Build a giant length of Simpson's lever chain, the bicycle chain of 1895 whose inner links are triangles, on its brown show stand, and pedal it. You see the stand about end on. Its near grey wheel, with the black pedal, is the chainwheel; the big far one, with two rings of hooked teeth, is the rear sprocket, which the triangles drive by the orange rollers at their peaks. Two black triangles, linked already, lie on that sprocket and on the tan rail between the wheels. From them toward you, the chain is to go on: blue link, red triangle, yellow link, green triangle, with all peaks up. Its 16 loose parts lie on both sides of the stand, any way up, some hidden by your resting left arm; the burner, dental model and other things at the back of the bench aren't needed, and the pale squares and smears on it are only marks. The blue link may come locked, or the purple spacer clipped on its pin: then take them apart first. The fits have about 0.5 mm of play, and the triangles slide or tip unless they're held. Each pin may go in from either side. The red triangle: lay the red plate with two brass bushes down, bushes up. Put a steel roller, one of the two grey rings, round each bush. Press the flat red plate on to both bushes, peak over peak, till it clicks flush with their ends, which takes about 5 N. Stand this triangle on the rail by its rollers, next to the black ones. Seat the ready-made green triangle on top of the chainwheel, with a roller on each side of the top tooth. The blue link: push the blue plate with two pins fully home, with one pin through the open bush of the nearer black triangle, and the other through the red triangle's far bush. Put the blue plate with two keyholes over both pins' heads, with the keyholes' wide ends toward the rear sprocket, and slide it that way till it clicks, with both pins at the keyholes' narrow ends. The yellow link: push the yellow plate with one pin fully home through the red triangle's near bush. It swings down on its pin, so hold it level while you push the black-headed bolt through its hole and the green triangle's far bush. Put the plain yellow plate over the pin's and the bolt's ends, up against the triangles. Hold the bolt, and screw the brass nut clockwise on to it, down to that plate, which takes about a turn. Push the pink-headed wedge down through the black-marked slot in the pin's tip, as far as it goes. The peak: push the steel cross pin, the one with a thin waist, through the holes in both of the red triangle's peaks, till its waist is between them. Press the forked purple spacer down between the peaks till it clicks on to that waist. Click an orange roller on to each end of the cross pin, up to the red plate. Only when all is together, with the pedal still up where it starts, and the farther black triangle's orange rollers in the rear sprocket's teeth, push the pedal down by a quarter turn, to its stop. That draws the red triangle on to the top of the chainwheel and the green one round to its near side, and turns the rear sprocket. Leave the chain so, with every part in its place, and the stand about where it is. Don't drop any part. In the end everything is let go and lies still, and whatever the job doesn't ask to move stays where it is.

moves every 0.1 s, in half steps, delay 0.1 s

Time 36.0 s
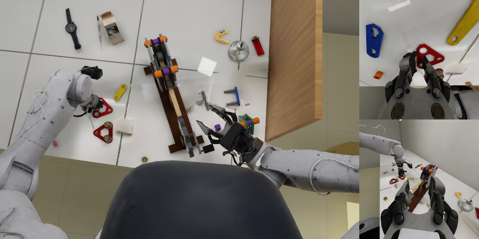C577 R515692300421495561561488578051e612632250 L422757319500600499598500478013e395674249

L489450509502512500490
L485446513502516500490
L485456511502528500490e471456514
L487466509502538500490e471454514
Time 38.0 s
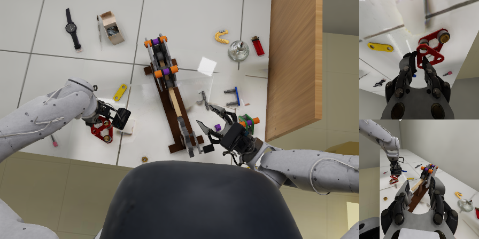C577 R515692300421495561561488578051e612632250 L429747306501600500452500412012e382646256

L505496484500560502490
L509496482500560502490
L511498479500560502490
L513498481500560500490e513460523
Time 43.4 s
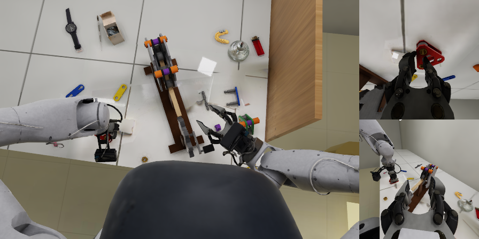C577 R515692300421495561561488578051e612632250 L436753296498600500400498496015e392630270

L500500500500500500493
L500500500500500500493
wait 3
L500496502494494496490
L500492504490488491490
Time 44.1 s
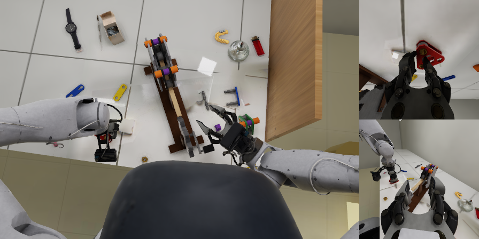C577 R515692300421495561561488578051e612632250 L436753296499600499400499495015e392630270

L498490506487480487490
L495488510485476485490
L493488514485476485490
L493490514485476483490
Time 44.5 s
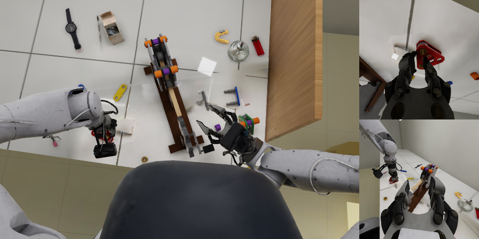C577 R515692300421495561561488578051e612632250 L436751297510599488402507480015e390630268

L493490512485476483490
L493492512485474483490
L493492512485474481490
L491492512487476479490
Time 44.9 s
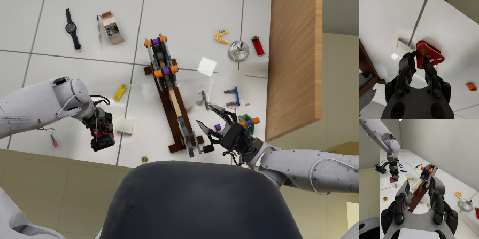C577 R515692300421495561561488578051e612632250 L435749299526594480409517462015e388632266

L491492510489476479490
L492494508489474479490
L492494508489474479490
L490494507489476479490
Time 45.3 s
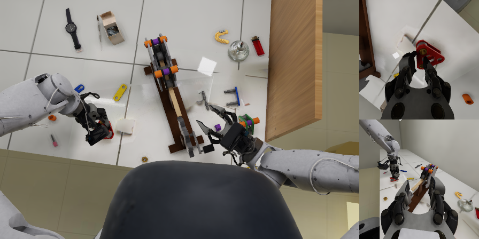C577 R515692300421495561561488578051e612632250 L434748300543587478420526446015e386634264

L490494507491476477490
L490494507491474477490
L488496505491474477490
L490496505493476478490
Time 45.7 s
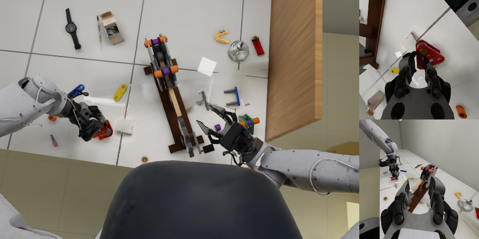C577 R515692300421495561561488578051e612632250 L432746301561577481436534431015e384638261

L488498503495476478490
L490496503495474476490
L488498501497474476490
L488498501497476478490
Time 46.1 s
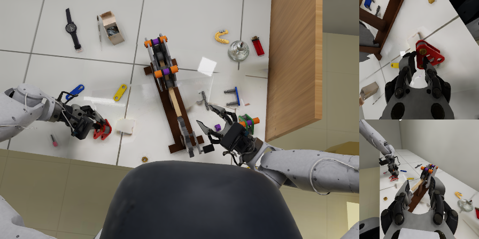C577 R515692300421495561561488578051e612632250 L431746302576565492455542421015e383643258

L488498501497476478490
L490498503499476476490
L490500499499480480490
L490502497501486486490
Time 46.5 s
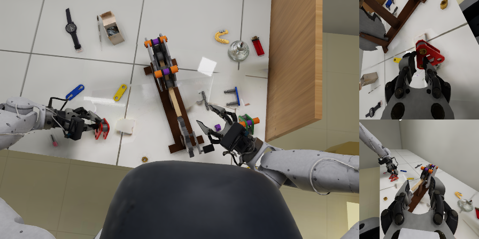C577 R515692300421495561561488578051e612632250 L429746302585552503475546415015e382647255

L496498500500492492490
hold
L502496504
L500496504
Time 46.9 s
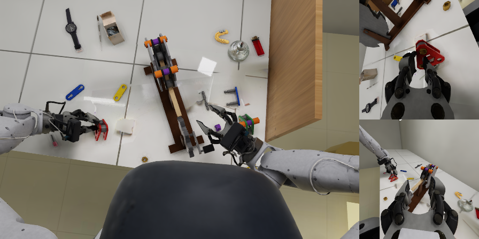C577 R515692300421495561561488578051e612632250 L428746301587549506479547414015e382649254

L500496504
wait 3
L502492500500494494490
L502486500501488486490
L508472496499482478490
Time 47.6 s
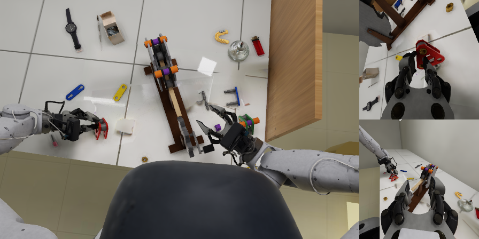C577 R515692300421495561561488578051e612632250 L429744302589545511486549414015e381648253

L512462497497478476490
L520444495497478474490
L526434495495480474490
L532424496495480474490
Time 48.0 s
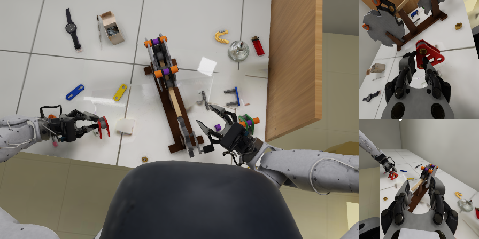C577 R515692300421495561561488578051e612632250 L432733302593528524508547412015e377646247

L536420498495480474490
L538416498495480474490
L538414500495482474490
L542416500495482474490
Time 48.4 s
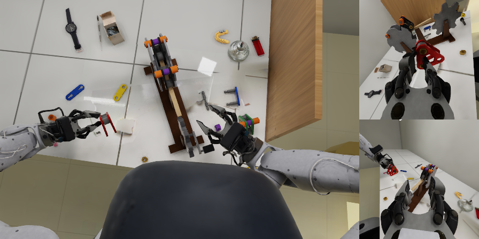C577 R515692300421495561561488578051e612632250 L440717302592512537529540413015e373641240

L546418501493482474490
L554424501491482473490
L558428503491482473490
L568434506489482473490
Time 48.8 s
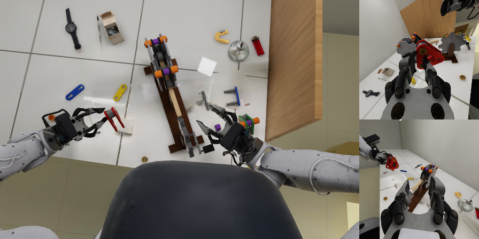C577 R515692300421495561561488578051e612632250 L450702303587498550548528417015e370637236

L572442508485482473490
L580452508483484475490e504520504
L586462509483484475490e509530513
L588468511483484475490
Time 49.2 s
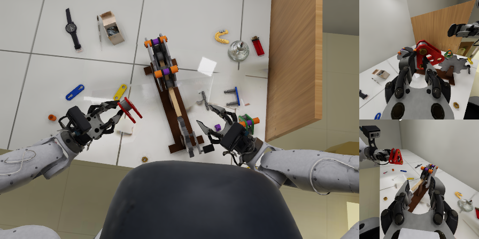C577 R515692300421495561561488578051e612632250 L464692306577490563563510423015e371640237

L592476511481488477490
L593478513481488477490
L593478513481488477490
L590482509481490479490
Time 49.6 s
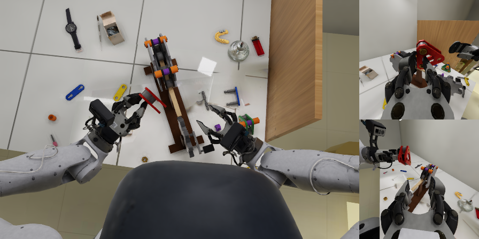C577 R515692300421495561561488578051e612632250 L481689310568488573572489431015e377649245

L586482511483490481490
L564486506487492485490
L544488500493496490490e524538507
L520494499e510522497
